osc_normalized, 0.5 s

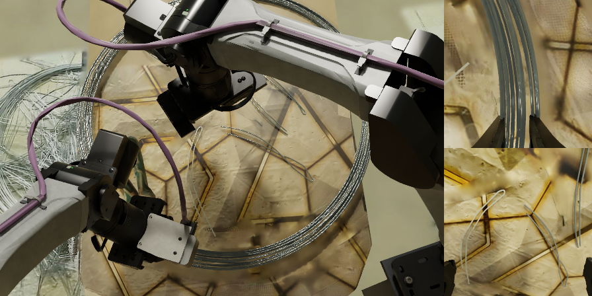R 322 -36 127, 4 1 -100, 25 -97 0, 89. L 158 96 37, -34 -40 -85, -81 59 5, 17. Camera 1 -1 852, 33 -3 -94, -31 -95 -8

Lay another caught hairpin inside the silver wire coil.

[0.000, 0.000, 0.000, 0.000, 0.000, 0.000, -0.99, -0.010, 0.005, -0.074, -0.018, -0.027, -0.001, 0.76]
